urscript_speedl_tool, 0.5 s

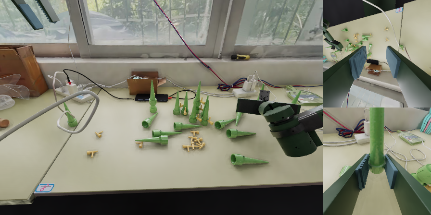R 366 321 489, 42 44 79, 90 -11 -42, 26. L -247 24 369, 33 94 -1, -94 33 6, 37. Base. Head 0 34. Camera 377, 0 56 83, 100 1 0

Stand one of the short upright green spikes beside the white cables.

speedl(in_tool([-0.016, 0.006, -0.003, 0.16, 0.08, 0.15]), a=5) # right
rq_move(255) # right
speedl(in_tool([0.000, 0.000, 0.000, 0.00, 0.00, 0.00]), a=5) # left
rq_move(147) # left
set_base([0.000, 0.000, 0.000])
set_head([0.00, 0.00])
